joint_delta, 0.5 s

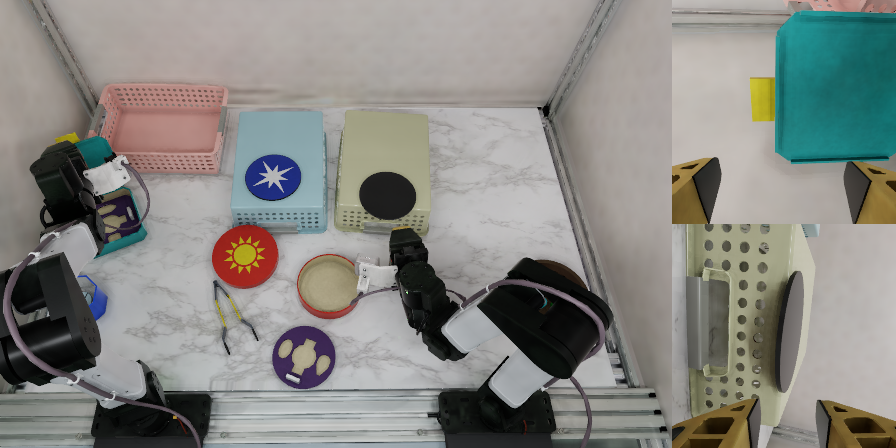R joints 45 92 12 63 34 -83, 313 -143 106, 96 13 -23, 22 8 97, 31. L joints 22 89 46 22 -6 89, 427 485 184, 83 41 -37, -33 -16 -93, 65. Camera -170 -2 969, 51 -2 -86, -1 -100 1

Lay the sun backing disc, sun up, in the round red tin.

R498513498535502513499 L500500500500500500501
